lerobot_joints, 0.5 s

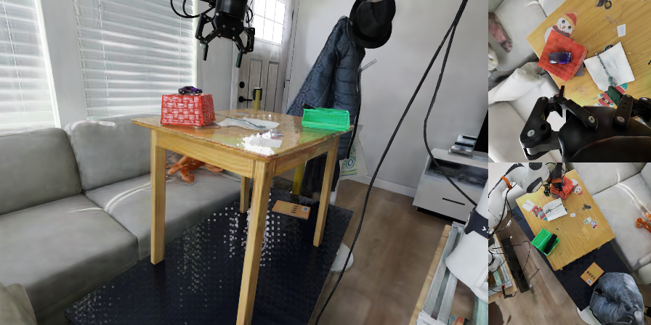R joints -13 15 37 -86 -11 107 -127, 638 215 173, 16 5 -99, -44 -89 -12, 88. Camera 79 701 146, 64 -70 -32, -72 -69 7
{"j1.pos": -13.0, "j2.pos": 15.5, "j3.pos": 37.5, "j4.pos": -85.5, "j5.pos": -10.9, "j6.pos": 106.8, "j7.pos": -127.3, "grip.pos": 100}

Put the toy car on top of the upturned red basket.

{"j1.pos": -13.4, "j2.pos": 15.1, "j3.pos": 37.7, "j4.pos": -85.8, "j5.pos": -10.4, "j6.pos": 107.0, "j7.pos": -127.8, "grip.pos": 100}
